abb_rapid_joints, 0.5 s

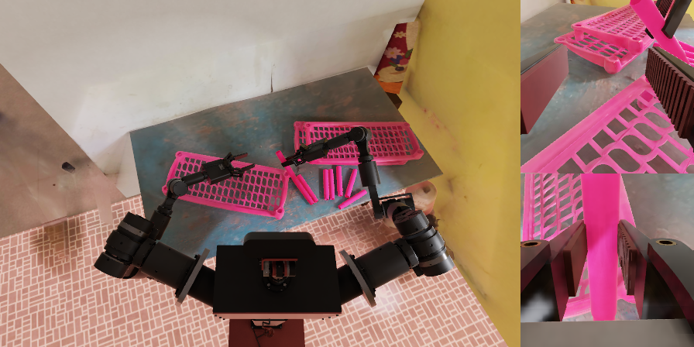R joints -65 78 107 -87 68 95 -38, 519 -81 187, 3 74 -67, 88 -34 -33, 22. L joints 75 101 -92 -100 -52 47 47, 514 92 212, 48 -84 -26, -87 -50 0, 60. Camera -196 45 1408, 47 0 -88, 0 -100 0
T_ROB_R: MoveAbsJ [-65.4,77.8,107.4,-87.4,67.6,95.2,-37.6], vmax, fine, tool0;
T_ROB_R: g_MoveTo 22.1;
T_ROB_L: MoveAbsJ [74.7,101.0,-91.6,-99.6,-51.8,47.1,46.7], vmax, fine, tool0;
T_ROB_L: g_MoveTo 59.7;

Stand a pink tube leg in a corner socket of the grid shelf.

T_ROB_R: MoveAbsJ [-68.7,90.5,110.6,-71.9,86.8,80.9,-83.5], vmax, fine, tool0;
T_ROB_R: g_MoveTo 16.3;
